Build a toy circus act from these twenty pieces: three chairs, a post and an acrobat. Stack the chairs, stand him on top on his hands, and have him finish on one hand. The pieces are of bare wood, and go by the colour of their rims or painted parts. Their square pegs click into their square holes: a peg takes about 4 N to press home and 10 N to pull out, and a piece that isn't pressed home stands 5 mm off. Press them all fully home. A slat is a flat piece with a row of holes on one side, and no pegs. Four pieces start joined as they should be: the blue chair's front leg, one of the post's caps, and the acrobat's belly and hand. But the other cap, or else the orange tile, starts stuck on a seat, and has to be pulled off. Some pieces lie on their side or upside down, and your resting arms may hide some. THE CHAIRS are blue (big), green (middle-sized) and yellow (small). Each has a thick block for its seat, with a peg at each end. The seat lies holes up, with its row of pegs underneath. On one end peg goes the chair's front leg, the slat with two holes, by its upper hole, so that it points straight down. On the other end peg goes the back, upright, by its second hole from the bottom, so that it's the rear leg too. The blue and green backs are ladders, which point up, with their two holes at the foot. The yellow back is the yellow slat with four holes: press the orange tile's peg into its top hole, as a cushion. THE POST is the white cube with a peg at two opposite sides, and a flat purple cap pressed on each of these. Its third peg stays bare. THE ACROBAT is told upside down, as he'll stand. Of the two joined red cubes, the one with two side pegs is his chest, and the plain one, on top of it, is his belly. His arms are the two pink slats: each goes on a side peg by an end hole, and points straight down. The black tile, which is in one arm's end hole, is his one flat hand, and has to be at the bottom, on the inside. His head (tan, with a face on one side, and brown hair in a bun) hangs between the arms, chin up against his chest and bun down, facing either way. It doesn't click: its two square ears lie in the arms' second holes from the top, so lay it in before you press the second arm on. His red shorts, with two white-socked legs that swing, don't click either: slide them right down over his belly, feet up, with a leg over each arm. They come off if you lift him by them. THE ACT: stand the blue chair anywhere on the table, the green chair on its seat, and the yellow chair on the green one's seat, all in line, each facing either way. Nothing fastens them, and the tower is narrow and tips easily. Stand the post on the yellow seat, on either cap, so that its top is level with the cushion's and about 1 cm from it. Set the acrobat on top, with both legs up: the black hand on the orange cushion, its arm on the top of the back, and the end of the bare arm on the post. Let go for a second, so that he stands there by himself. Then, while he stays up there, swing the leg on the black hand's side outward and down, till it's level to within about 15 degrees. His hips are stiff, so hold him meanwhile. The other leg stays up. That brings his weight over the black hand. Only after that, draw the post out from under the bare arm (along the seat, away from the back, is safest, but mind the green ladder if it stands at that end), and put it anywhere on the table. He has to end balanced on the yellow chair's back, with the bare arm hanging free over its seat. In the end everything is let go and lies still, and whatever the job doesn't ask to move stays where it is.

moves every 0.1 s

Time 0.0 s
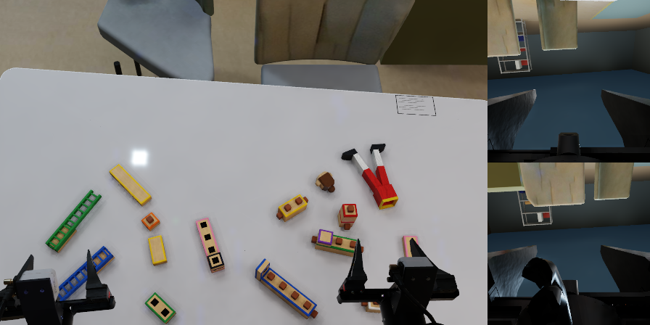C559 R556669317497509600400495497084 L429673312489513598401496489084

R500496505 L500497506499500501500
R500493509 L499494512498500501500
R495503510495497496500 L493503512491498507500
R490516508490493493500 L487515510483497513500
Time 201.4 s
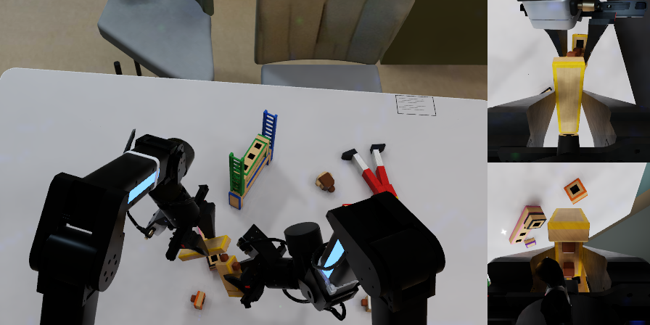C559 R493727322418554519453456423031 L485716329543584467469479407031

R497495502509496502490 L506500496
R498496501505498502490 L504498497
R498497500503498502490 L503496498
R498497500503498502490 L503496498
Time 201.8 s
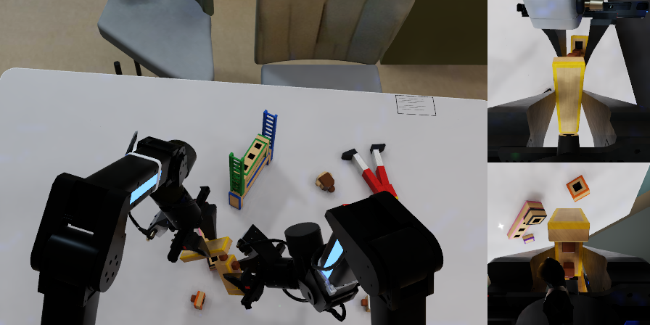C559 R493727322417553520455459421031 L485716329543584467469480407031

R498497500503498502490 L503496498
R499498500 L503496498
L503497498
L502497498
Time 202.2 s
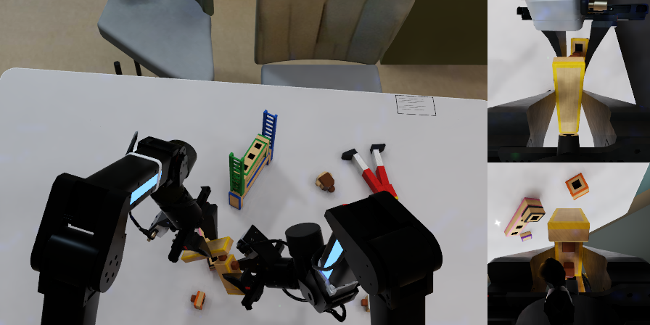C559 R493726322416551520456460420031 L486716329544584467469479407031

L501498499
hold
hold
hold
L502503498500499500490
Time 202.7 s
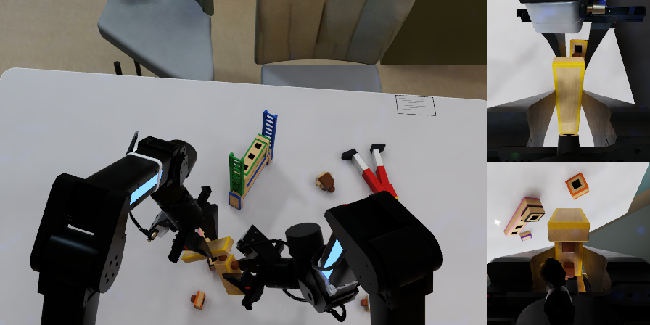C559 R493726322416551520457460419031 L486715328544583466469479407031

L504505495
L505507495
L504507497
L506504501
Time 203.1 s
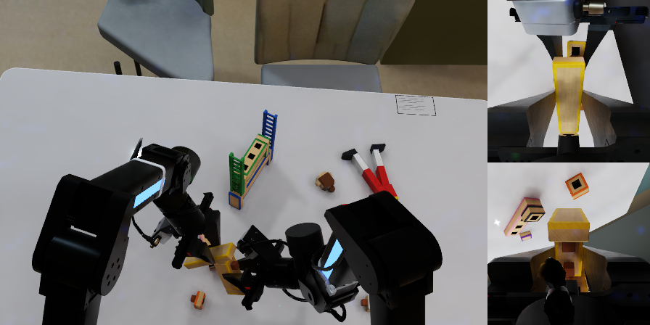C559 R493726322416551520457460420031 L488718326544583466469478407031

L508502503
L509501504
L509502504
L507503502498504504490
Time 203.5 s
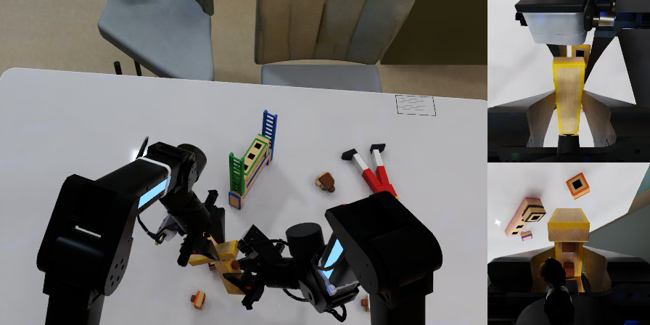C559 R493726322416551520456460420031 L490717328542584466469478407031

L506503499496508509490
R499499498 L504503498495511511490
R498499498 L503502497495512511490
R498498498 L502502497495512511490
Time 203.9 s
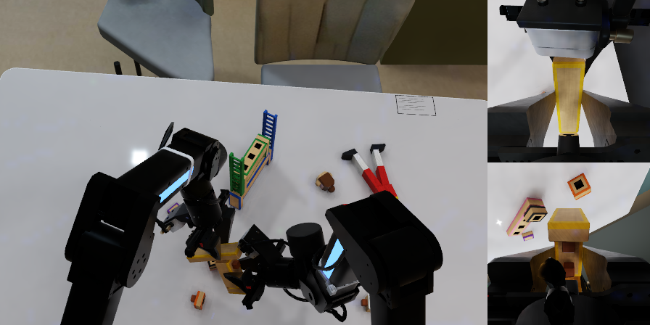C559 R493727322417551521455460420031 L490718328526587458463469413031

R498498498 L501503497496511511490
R499499498 L501504495497506506490
L500506494498502501490
R497492507504500502490 L503509492498501499490
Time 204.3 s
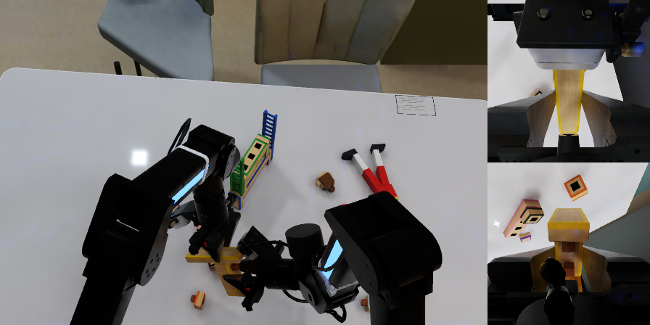C559 R493727321416551519457459420031 L490719326514587452458461418031

R496487513507500503490 L505511491
R496484517509501504490 L506510492498501499490
R496484516509501504490 L505508495499501502490
R496485516508501504490 L504507495500500506490
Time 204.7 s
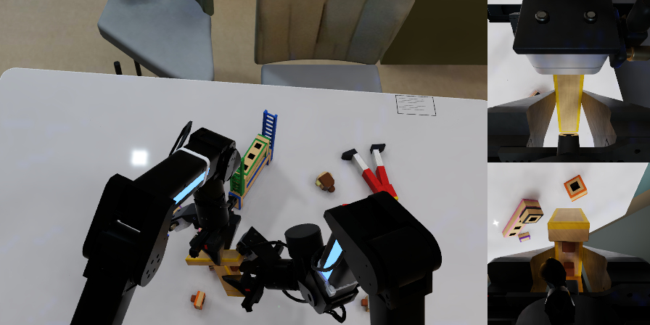C559 R493727321416551519457460419031 L490719325512587452458461418031

R497486515507501504490 L504508495501497503490
R497486514507501503490 L504508494500493498490
R497485516507501504490 L504508496497498493490
R497485517507502504490 L505507497494503489490
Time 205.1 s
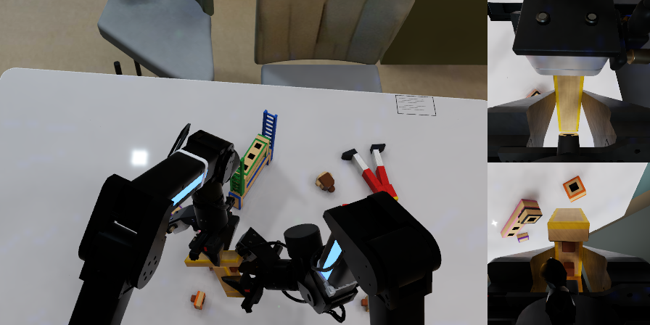C559 R492726321416551519458460418031 L490719325515587453460462417031

R497486515507502504490 L507507496494507494490
R497488511506501503490 L507508493494509500490
R497490508505500503490 L506509490497505502490
R496492504504499502490 L504510487499499502490
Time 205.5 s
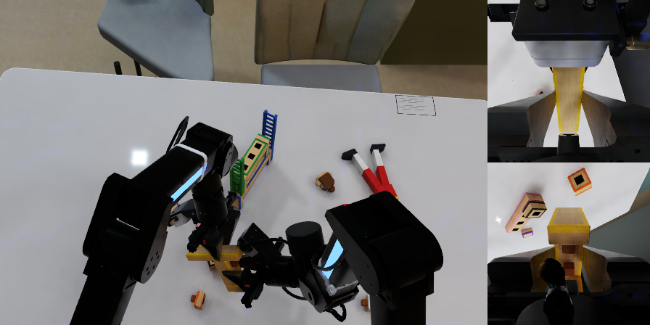C559 R493726323416550521456461419031 L490719327515586452457462418031

R497495502503498502490 L503508491
R500498502501500501490 L503506495499500502490
R501500500500500500490 L503505497
R501503497498500499490 L501505497499500501490
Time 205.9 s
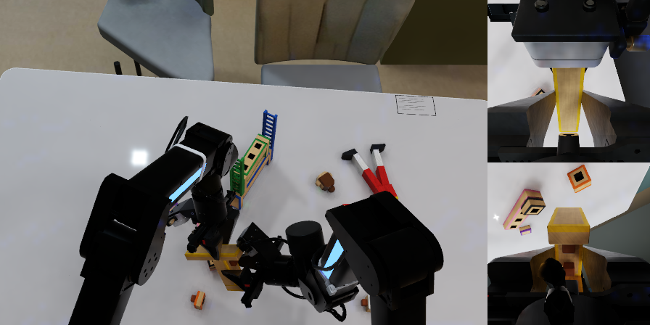C559 R492725323415549522457462418031 L490718327515587453458463417031

R502507494497500498490 L501504498
R503509492496500498490 L500503499
R503510492495500498490 L500503499
R503511490495500497490 L501504497
